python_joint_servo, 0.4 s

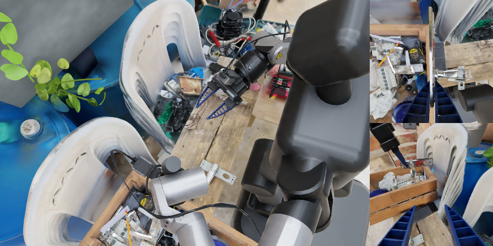R joints 7 -36 17 -145 124 -48 68, 290 -1 339, 47 81 -34, 85 -52 -7, 51. L joints -67 101 -65 -132 90 59 49, 325 264 316, 24 -16 -96, -19 -97 12, 7. Camera 196 433 1295, 14 -36 -92, -94 -35 0
right.servo_j([0.123, -0.636, 0.296, -2.527, 2.156, -0.843, 1.179])
right.gripper.move(0.051)
left.servo_j([-1.167, 1.770, -1.139, -2.298, 1.564, 1.025, 0.858])
left.gripper.move(0.007)

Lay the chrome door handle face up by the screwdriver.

right.servo_j([0.068, -0.592, 0.364, -2.490, 2.176, -0.851, 1.159])
right.gripper.move(0.050)
left.servo_j([-1.127, 1.818, -1.148, -2.316, 1.631, 0.899, 0.939])
left.gripper.move(0.000)
